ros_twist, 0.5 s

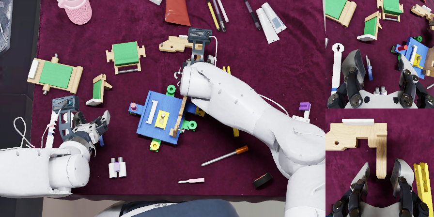R 585 -83 35, 55 -5 -84, -10 -99 -1, 44. L 388 214 129, 73 -17 -67, 11 -93 36, 70. Camera 118 21 1326, 24 0 -97, 2 -100 0

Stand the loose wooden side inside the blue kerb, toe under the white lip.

right_twist: {linear: {x: 0.015, y: -0.001, z: -0.022}, angular: {x: 0.00, y: 0.00, z: 0.00}}
right_gripper: {position: 0.044}
left_twist: {linear: {x: 0.000, y: 0.000, z: 0.000}, angular: {x: 0.00, y: 0.00, z: 0.00}}
left_gripper: {position: 0.070}
